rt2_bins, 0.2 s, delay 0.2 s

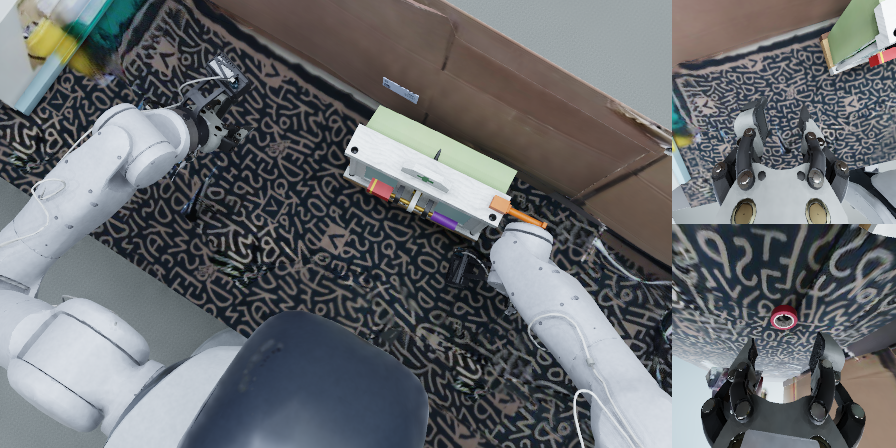R 441 -226 70, 6 -25 -97, 97 24 0, 75. L 399 347 217, 60 -16 -79, -26 -97 0, 40. Camera 185 14 1272, 14 9 -99, 53 -85 0

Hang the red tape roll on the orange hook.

0 128 128 127 128 128 128 96 128 128 128 128 128 128 168
